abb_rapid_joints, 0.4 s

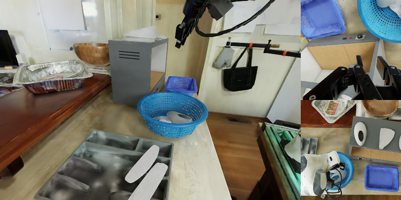R joints -10 -17 15 -129 -23 128 26, 542 -15 351, 32 -35 -88, 21 93 -30, 27. Camera 403 608 401, 35 -83 -44, -92 -40 4
MoveAbsJ [-10.0,-17.4,15.0,-128.5,-22.8,127.7,25.8], vmax, fine, tool0;
g_MoveTo 26.9;

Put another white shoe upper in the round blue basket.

MoveAbsJ [-8.2,-10.8,6.4,-111.9,-16.0,131.8,-6.1], vmax, fine, tool0;
g_MoveTo 26.7;
